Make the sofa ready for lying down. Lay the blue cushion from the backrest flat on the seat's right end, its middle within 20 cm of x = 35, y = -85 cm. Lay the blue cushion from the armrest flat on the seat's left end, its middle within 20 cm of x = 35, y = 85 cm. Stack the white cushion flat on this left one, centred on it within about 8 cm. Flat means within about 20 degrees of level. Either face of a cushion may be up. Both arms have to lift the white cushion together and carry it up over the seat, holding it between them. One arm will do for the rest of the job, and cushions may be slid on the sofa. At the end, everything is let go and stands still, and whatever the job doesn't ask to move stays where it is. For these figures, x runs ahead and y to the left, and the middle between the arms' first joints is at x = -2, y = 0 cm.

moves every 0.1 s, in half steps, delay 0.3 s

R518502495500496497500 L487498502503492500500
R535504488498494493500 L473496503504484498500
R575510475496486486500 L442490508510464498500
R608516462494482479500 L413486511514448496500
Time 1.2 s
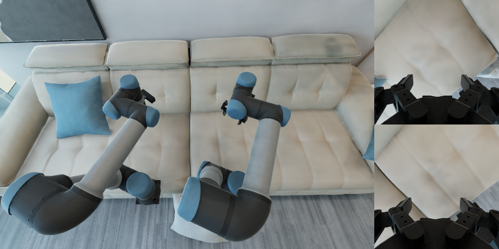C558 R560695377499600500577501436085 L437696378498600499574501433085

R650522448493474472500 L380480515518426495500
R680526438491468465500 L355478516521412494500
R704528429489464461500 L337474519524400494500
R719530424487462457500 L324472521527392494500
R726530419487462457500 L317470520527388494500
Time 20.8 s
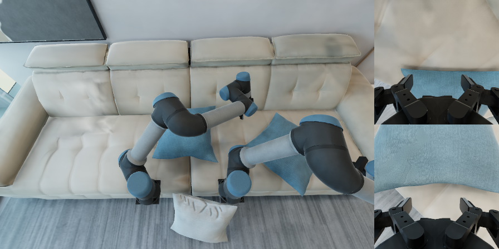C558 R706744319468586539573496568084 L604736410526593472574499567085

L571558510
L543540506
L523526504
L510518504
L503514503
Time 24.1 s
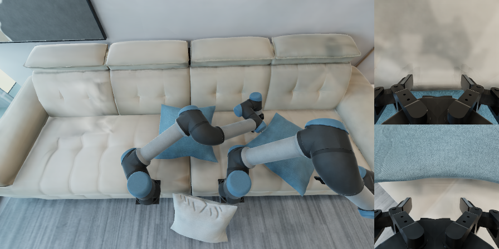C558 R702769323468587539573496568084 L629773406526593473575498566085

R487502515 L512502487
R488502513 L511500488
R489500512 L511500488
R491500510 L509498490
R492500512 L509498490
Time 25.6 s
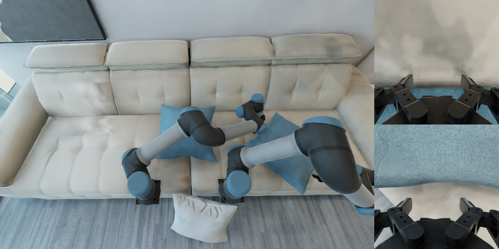C558 R699766326469587539573496568084 L630772404525593474574499567085

R454346579515484495500 L431310524514486491500
R442338596518480495500 L413302530516482488500
R433334606519476493500 L397298532518480486500
R422336615521474492500 L379300534520476486500
R414340622522472490500 L368306535520474486500
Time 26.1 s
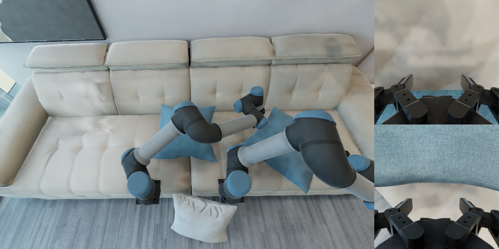C558 R695747334468585542569490572084 L622751408528594480570494571085

R404346626522470490500 L352314535520472486500
R398350631522470490500 L342324537522470487500
R388358633522468490500 L329334536522468487500
R379364634522468490500 L321344534521468489500
R368374634519468490500 L311356530521468489500
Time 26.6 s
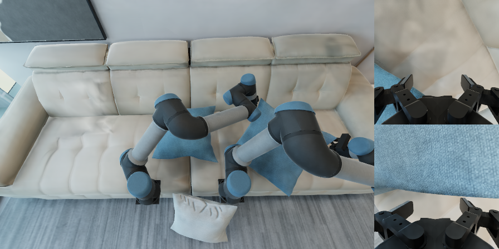C558 R684723351466582546557479579084 L603724413535593494560482578085

R360380635518468492500 L303366526518468489500
R348392630517468493500 L294380521516468490500
R338400626512466495500 L290390517512468492500
R326414619510468498500 L284404509508468494500
R317422613507468498500 L281416504505468494500
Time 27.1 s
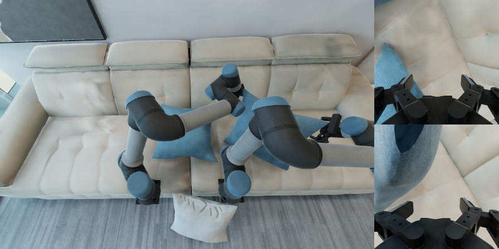C558 R666704370463579548542469585084 L576703418539591510546471584085

R308436603501468499500 L276432497501468496500
R302446595499470499500 L271446490498468496500
R295458584493470499500 L268462485494470498500
R292466575490472499500 L266474481491472498500
R286478564487474499500 L265486474489474498500
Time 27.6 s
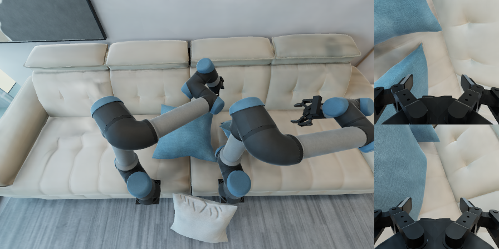C558 R640692388456578544527465590084 L544690420539590519531468590085

R285486556484476500500 L266496469486474498500
R280494546484476500500 L265506464483476498500
R280502541482478500500 L266514459483476498500
R280508532480478498500 L268520455481478497500
R279514527480480498500 L270526452481480497500
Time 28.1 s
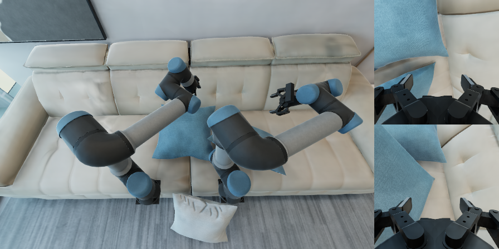C558 R609687398451581533514470594084 L509688417537591520517473595085

R279520518480480498500 L271530448480480496500
R277524514481482497500 L273534446480482496500
R277528508481484497500 L274536445481482497500
R276530503481484497500 L275538443481484497500
R277534498484484497500 L275540440484484497500
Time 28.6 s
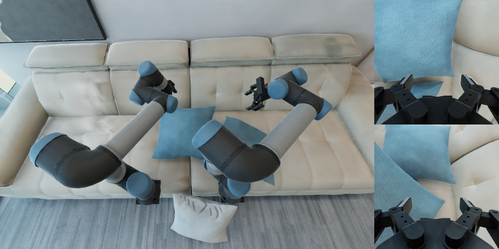C558 R576689403449584519503480598084 L475691410536592514507482598085

R277536495484486497500 L277540439484486497500
R277538490486486498500 L279542436487486497500
R277542487487486497500 L279542436487486497500
R277544484489486498500 L281544434490486496500
R275548483490488499500 L282548433491486498500
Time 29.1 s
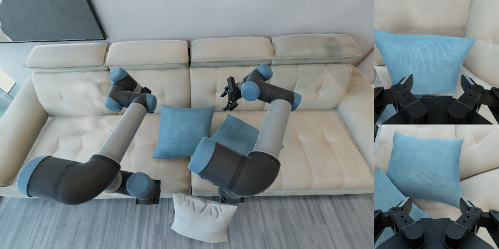C558 R543693404449586507495489599084 L441697403536593509498491600085

R276552481492488501500 L282550433491486498500
R276554479493488499500 L283550431494488498500
R275556477494488500500 L283550431496488499500
R276558476494486500500 L285552430496488499500
R276562476494486500500 L285554430497486500500
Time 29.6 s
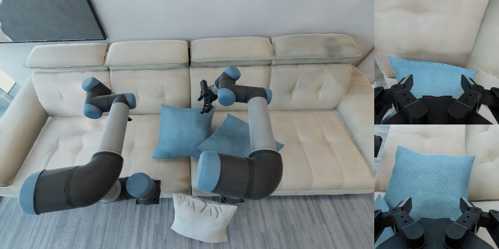C558 R510699402450587499488494599084 L408705393537593506491497600085

R275564474496486502500 L284556427497486500500
R276566476497486500500 L284560427499486499500
R275568477499486501500 L286562426500486500500
R275570477499486501500 L286564426500484500500
R275572480500484500500 L287568424500484500500
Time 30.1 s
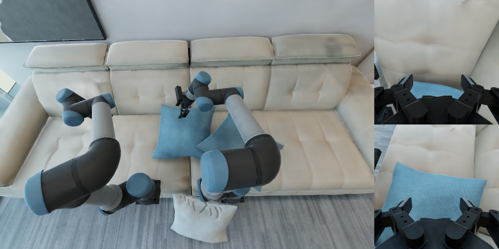C558 R477708399450587494482496598084 L376713383537593507485499599085

R276576481500484500500 L290570424500484500500
R276578481500484500500 L290574424500482500500
R277582484500482500500 L293578424500482500500
R278584485500482500500 L294580425501482501500
R280590487500482500500 L297586425501482501500
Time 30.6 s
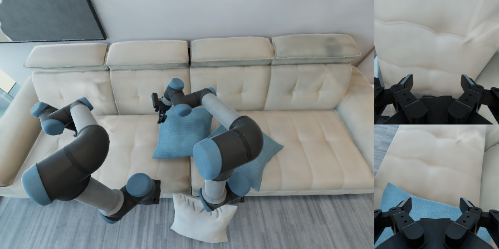C558 R444718396451587490474497596084 L345723373536593509477499597085

R281594488500482500500 L300588425501482501500
R284600491500482500500 L303594427501482501500
R286604492500480500500 L307600428501480501500
R289612495500480500500 L313606431501480501500
R292618497500480500500 L317612435501480501500
